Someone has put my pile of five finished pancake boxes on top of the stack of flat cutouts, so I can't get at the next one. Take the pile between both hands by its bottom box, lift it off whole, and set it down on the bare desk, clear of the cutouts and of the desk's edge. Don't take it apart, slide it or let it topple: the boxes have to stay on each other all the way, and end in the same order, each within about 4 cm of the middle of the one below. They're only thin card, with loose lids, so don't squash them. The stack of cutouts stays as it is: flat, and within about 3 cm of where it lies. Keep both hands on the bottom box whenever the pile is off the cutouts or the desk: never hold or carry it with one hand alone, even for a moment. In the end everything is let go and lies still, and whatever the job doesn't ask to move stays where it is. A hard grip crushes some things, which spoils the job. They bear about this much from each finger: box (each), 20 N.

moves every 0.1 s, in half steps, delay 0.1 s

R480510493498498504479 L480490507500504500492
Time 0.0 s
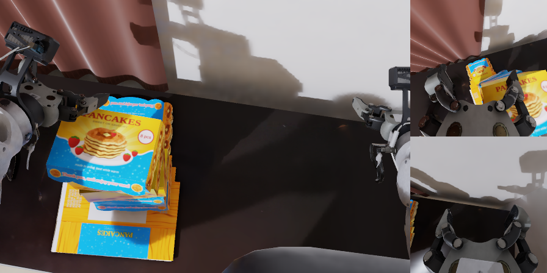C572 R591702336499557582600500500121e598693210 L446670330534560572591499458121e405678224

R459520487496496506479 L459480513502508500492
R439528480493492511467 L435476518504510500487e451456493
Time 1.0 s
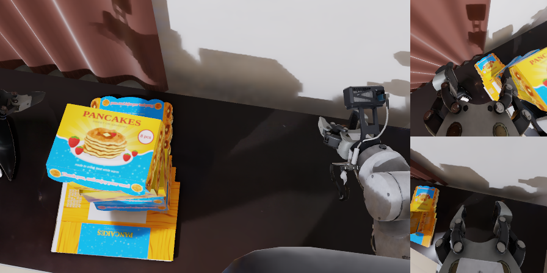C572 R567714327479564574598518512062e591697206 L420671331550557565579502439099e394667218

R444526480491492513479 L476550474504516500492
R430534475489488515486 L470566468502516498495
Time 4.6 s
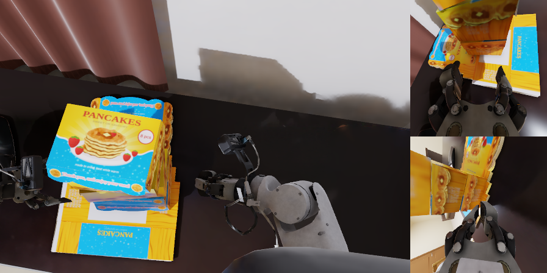C572 R495749302418551526557577528002e567698211 L423748302584550518512517402076e397665237

R494498498
hold
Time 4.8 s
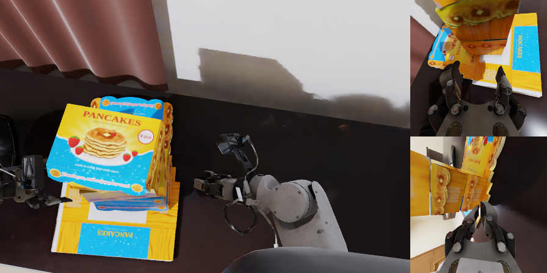C572 R495749302418551525556578528002e567698212 L423748302584550519512517402076e397665237

hold
hold
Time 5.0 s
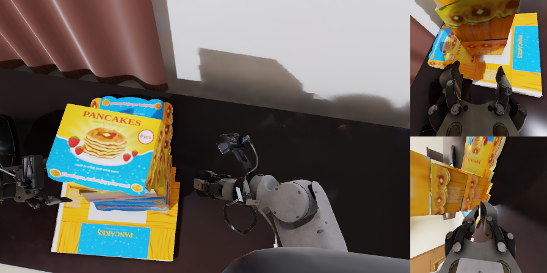C572 R494748302417551525556578528002e566698212 L423748302585550518511517402076e397665237

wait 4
R484518501 L516516499
R468534502 L532532500
R456540499 L544540499500500496500
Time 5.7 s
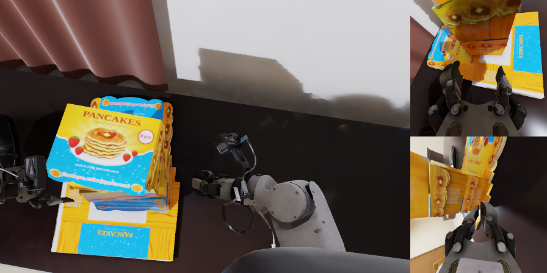C572 R492752302417550525556578528002e565698213 L426751302585550518511517402076e399667238

R456534501 L540534499
R466524500 L530524500
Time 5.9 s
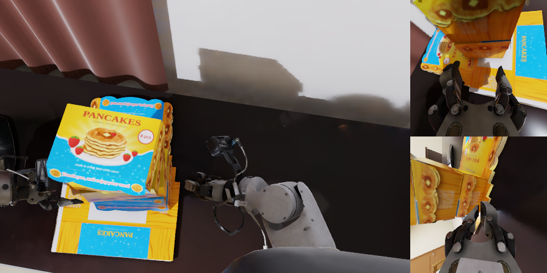C572 R487755302417550525556578528002e563697215 L430755302585549518511517402076e402669239

R472518500 L524516502502502498500
R474514502 L522514502502502496500
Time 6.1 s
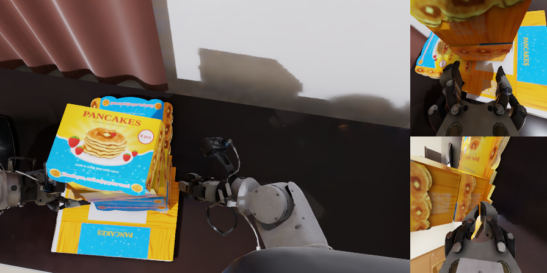C572 R485757302417550525556578528002e561696217 L433756302586548518511517402076e404671240

R476512502 L522512502
R486506501 L512506501
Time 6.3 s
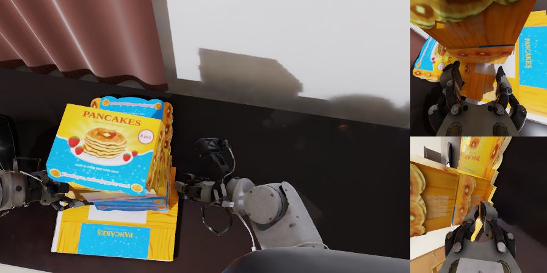C572 R482758302417550525556578528002e560695218 L435758302586547518511517402076e405672241

R490502501 L510502499500500496500
R488502501 L512500499
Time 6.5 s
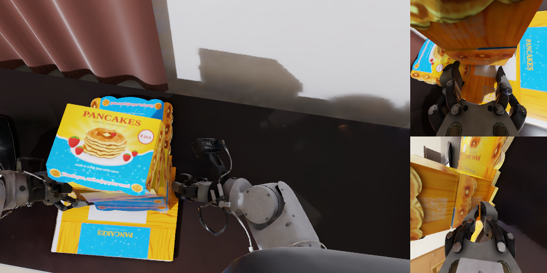C572 R481758302417550525556578528002e559695219 L436758302587546518511517402076e406673241

R486502501 L512502501
R488502499e507498508 L512500501502500498500
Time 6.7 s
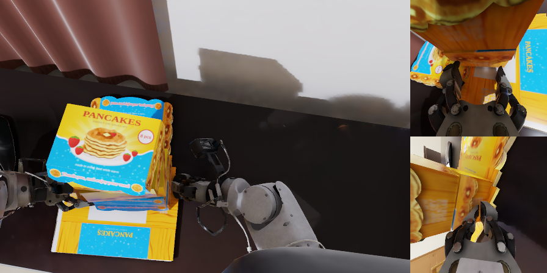C572 R480759302417550525556578528002e559695219 L437758302587546518511517402076e407673241

R488498499e507498508 L512500499502500496500
R486498497 L518500497
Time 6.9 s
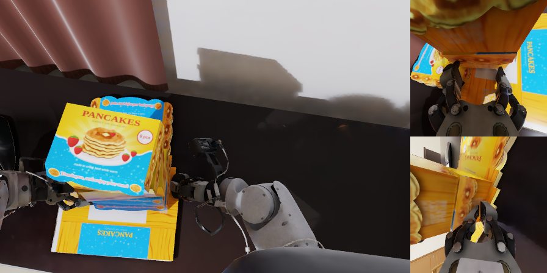C572 R479759303418551525557578527002e559695220 L437758302587545518512518402076e407673241

R486496497 L522500497500502494500
R486496497 L520498497500502494500e507500510
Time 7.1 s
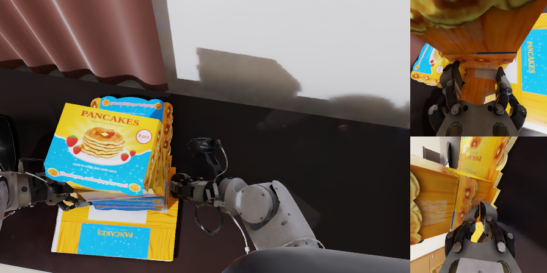C572 R479759303418551526557578527001e559695220 L437758302587545519512518402076e407673242

R486494495 L520500499
R485494493 L518500497
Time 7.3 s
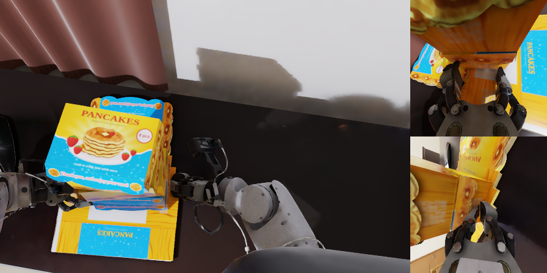C572 R479759303418551526557577527001e559695220 L437758302588544519512518402076e407673242

R485494493 L518498497
R485494493 L518498497
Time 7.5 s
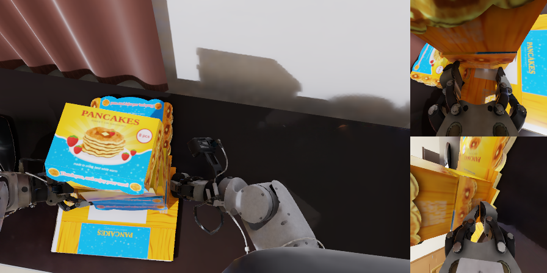C572 R479759303418551526557577527001e559695220 L437758302588544519512518402076e407673242

R485494493 L518498497
R485494493 L518498497
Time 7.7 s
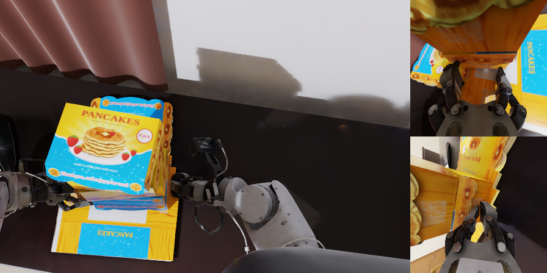C572 R479759303418551526557577527001e559695220 L437758302588544519512518402076e407673242

R485494493 L518498497
R487492493 L518496497
R488490495 L518492497
R490480495502496502505 L518482497499504490500
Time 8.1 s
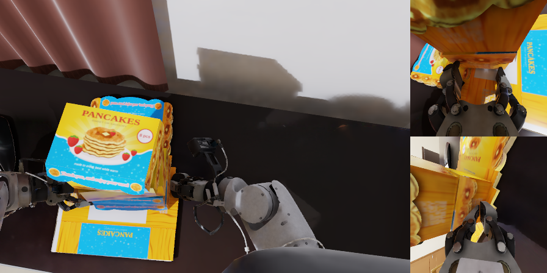C572 R479759303418552526557577527000e559695220 L437758302587545519512518402076e407672242

R492470495502498502505 L520474499501504486500e505500508
R494464496502498502505 L524472500501504488500
